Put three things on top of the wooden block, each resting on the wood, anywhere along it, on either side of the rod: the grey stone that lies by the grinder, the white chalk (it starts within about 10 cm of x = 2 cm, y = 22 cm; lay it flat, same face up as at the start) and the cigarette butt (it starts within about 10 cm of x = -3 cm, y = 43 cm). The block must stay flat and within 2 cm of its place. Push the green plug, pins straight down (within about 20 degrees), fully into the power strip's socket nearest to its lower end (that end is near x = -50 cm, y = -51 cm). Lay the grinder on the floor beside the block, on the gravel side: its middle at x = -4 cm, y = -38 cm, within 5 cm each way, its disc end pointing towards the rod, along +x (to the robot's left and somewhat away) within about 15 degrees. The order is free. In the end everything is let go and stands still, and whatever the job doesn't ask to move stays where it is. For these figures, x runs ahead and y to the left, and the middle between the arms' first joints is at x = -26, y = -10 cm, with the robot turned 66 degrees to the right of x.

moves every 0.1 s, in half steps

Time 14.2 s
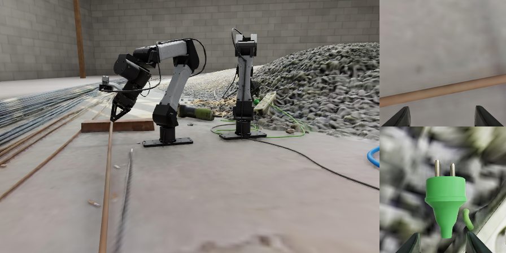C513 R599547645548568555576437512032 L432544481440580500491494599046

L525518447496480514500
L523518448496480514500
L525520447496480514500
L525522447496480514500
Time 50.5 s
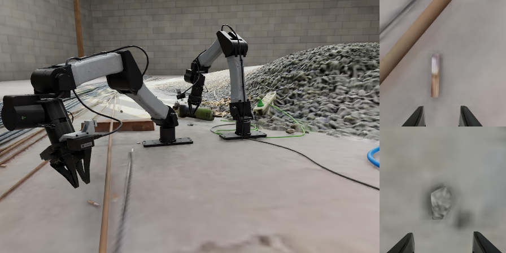C513 R505560595480598501513502599041 L437564389541586471440501420025

L500494500
hold
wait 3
R498524499500498500500 L513518496498504501500
R497550497500494500500 L528538496498508501500
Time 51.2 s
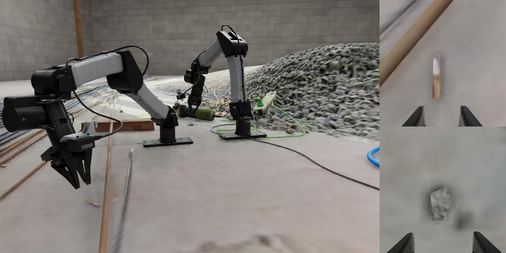C513 R505561595479598501513501599041 L439567390542586472440504420025

R491568498500494500500 L531544491499508502500
R487574504500494500500 L520522474491506507500
R482568509 L500494463484506509500
R484560511 L497498474488506508500
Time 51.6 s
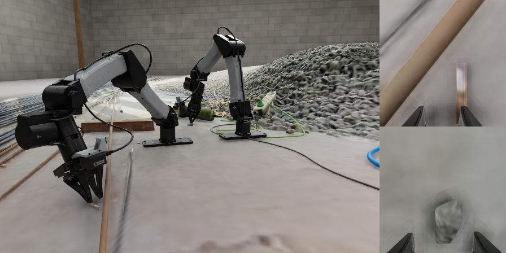C513 R504571594480598500511502599041 L444574389543586472439505421025

R486542510 L493500483491504507500
R490532507 L496504487495504505500
R493524504 L499510488497502505500
R498522501 L500516492497504505500
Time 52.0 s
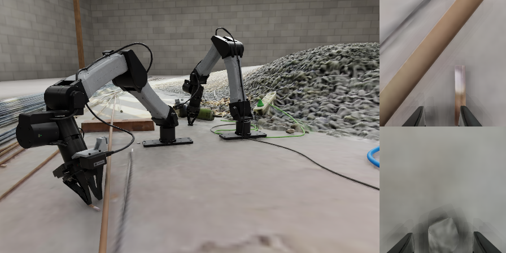C513 R502573595478598502510500599041 L444574387542586470439502421025

R500520500 L497516497
R501520498495498497500 L496514499
R503520497495498495500 L494514502
R503520497495498495500 L495514504504502505500
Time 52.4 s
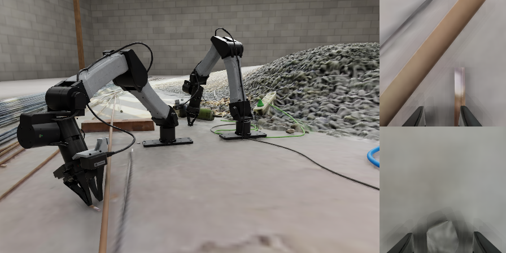C513 R502574595479598502510500599041 L445574386542585468439501421025

R501514498495500497495 L495514504504502505495
R502510499498500499495 L495514504504502505495
R501510498498500499494 L495514504504502505492
R501510498 L495514505505502503492
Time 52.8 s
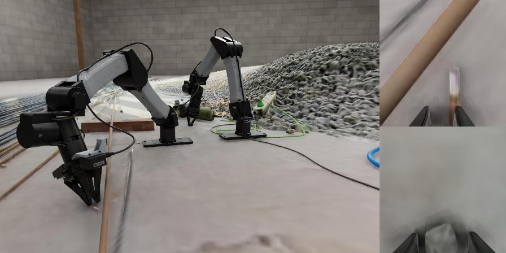C513 R502575596479598502510500599034 L444574385541585467438499421016

R503510497 L498514507505502503493
R503508495 L499512511507502502500
R503508495 L501512510506500500500
R503508495 L503512512508500500500
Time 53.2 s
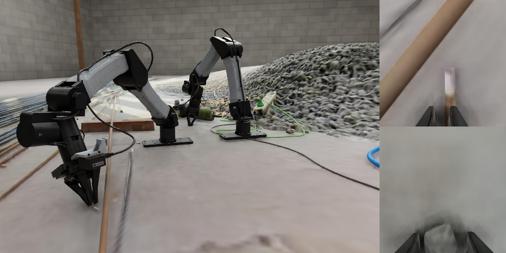C513 R502575596479598502510500599033 L444574385540585466438498422012

R503510495 L503510512508500500500
R503510495498500499495 L503510512506500500500
R503508495498500499495 L503510512506500500500
R503508495 L503510512508500498500
R505510495 L503510512508500498500
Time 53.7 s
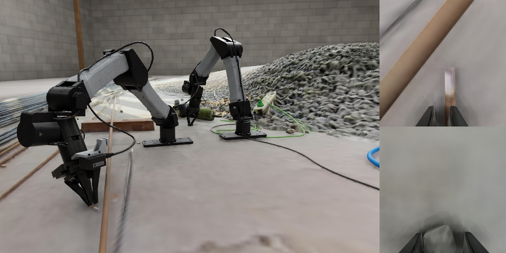C513 R502575596479598502510500599029 L444574385540585466438498422012

R505508495 L503510512508500498500
R505508495 L503510512508500498500
R505510495497500497495 L503510512508500498500
R505508495497500497495 L503510512508500498500
R505508495497500497495 L503510510505500496500
R504508493 L503510510
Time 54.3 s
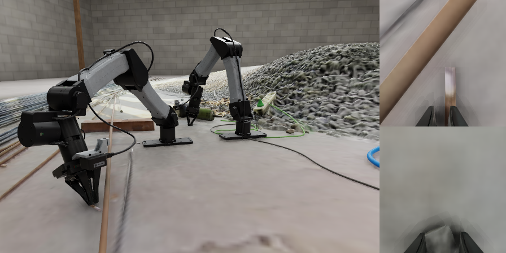C513 R502575596478598502510500599023 L444574385539586467438498422012

R505508495 L502510506
R505508495 L500510506
R505508495 L500510506
R505508495 L500510506
R505508495498500499495 L500510506504500499495
R505508495498500499495 L500510506504500499495
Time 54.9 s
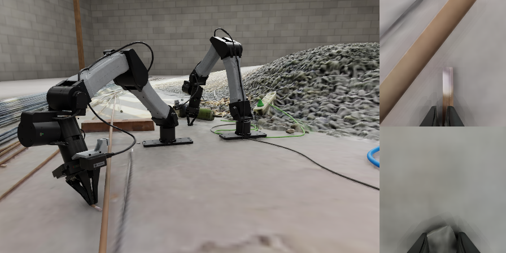C513 R501575596478598502510500599021 L444574385539586467438498422006

R505508495498500499492 L500510506504500499495
R507508494498500499495 L502510508
R507508494497500497495 L500510508
R507508494497500497506 L500510506
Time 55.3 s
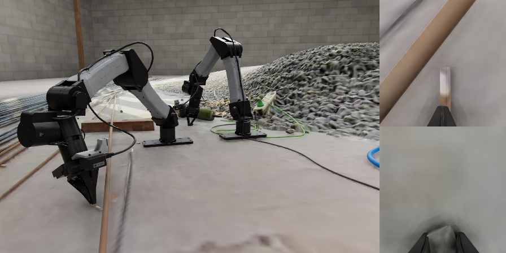C513 R501575596478598502510500599020 L444574385539586467438499422000

R507508494 L502510506
R505496495 L497494505
R505482495 L493476504
R505440495 L488434501
R505400495 L485392498496500501500
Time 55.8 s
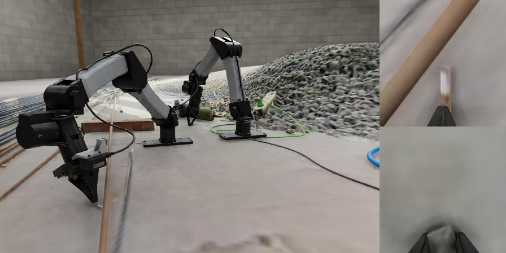C513 R502573595480598499510503599020 L444573387541587474438506422000

R502398499 L486386487488498503500
R497408505507500504500 L486388479478498504500
R501428502508500506500 L487408475476498505500
R501436502508500506500 L489418474474498505500
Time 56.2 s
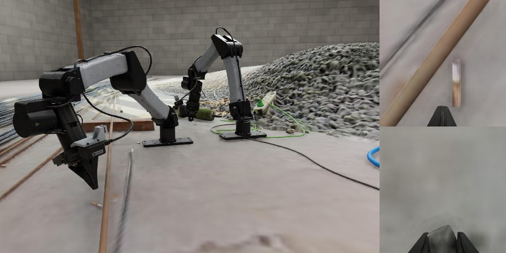C513 R503568594483598495511507599020 L444567390542588479438511423000

R494436510510500507500 L486416464471498506500
R492432515513500509500 L485414461469498507500
R490432517515500510500 L484412457467498507500
R490436515515500510500 L484420459467498507500
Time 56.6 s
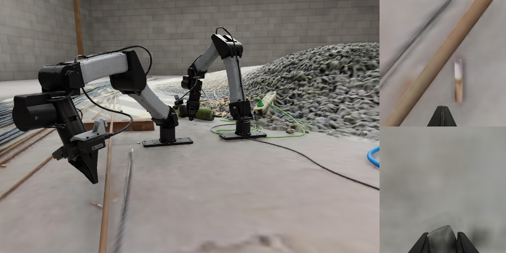C513 R503567594484599494511508599020 L444564390542588479438511423000

R490438515515500510500 L485430461469498507500
R490440515515500510500 L485434461469498507500
R490440517515500510500 L485434461469498507500
R490440517515500510500 L484434459467498507500
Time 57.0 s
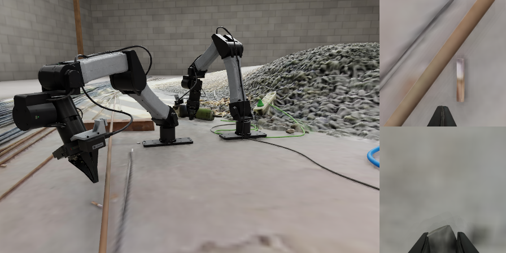C513 R503565594483598495511507599020 L444563390542588479438511423000

R490444515515500510500 L484434459467498507500
R493460510510500507500 L484436459469498507500
R499482504 L488436464471498506500
L494444471476498505500
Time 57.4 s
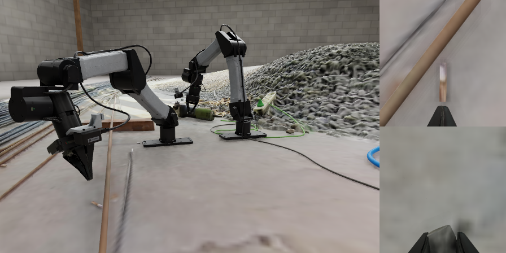C513 R502559596479598501510501599020 L442560387540587473438504422000

R502504499 L500462484486500502500
R500504500 L502486493
R500504500 L502506499
R501504502 L502512501
